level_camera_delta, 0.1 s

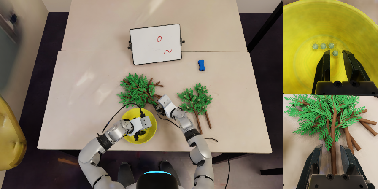R 63 977 371, -62 51 60, 70 1 72, 32. L -5 976 235, 50 85 15, 31 -2 -95, 22. Camera 1008, -1 92 40, 100 1 0

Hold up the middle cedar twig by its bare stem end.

R500500500500500500501 L499498500500500500501
